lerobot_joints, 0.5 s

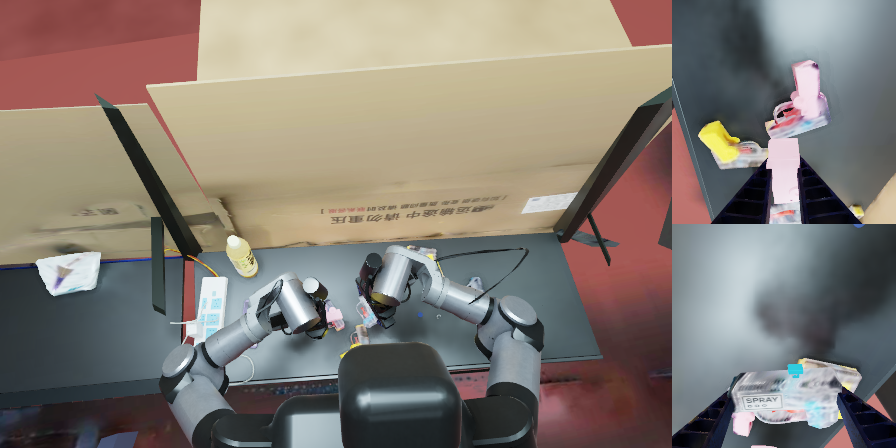R joints -54 -33 51 -100 -59 92 39, 322 -53 94, 0 7 -100, -89 -45 -3, 82. L joints -38 38 -40 -117 52 96 -71, 300 77 106, 4 -15 -99, 99 13 2, 22. Camera 66 51 1367, 37 -2 -93, -6 -100 0
{"right_j1.pos": -54.4, "right_j2.pos": -33.4, "right_j3.pos": 51.1, "right_j4.pos": -100.3, "right_j5.pos": -59.0, "right_j6.pos": 91.8, "right_j7.pos": 39.2, "right_grip.pos": 80, "left_j1.pos": -38.4, "left_j2.pos": 37.7, "left_j3.pos": -39.6, "left_j4.pos": -116.6, "left_j5.pos": 52.1, "left_j6.pos": 95.7, "left_j7.pos": -71.2, "left_grip.pos": 21}

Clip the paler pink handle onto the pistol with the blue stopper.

{"right_j1.pos": -54.2, "right_j2.pos": -38.0, "right_j3.pos": 49.3, "right_j4.pos": -104.7, "right_j5.pos": -64.0, "right_j6.pos": 90.8, "right_j7.pos": 46.6, "right_grip.pos": 41, "left_j1.pos": -43.7, "left_j2.pos": 38.1, "left_j3.pos": -45.2, "left_j4.pos": -119.7, "left_j5.pos": 54.5, "left_j6.pos": 95.3, "left_j7.pos": -78.2, "left_grip.pos": 0}
